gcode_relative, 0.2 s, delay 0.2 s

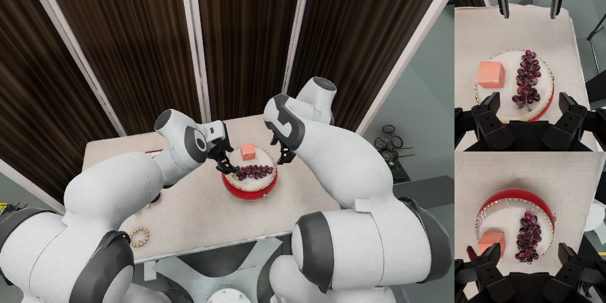R 447 -232 265, -2 28 -96, -100 -9 -1, 77. L 434 -72 264, 4 -58 -81, -100 -8 0, 79. Camera -84 -26 1106, 55 -3 -83, -9 -100 -2

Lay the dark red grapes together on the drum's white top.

M2
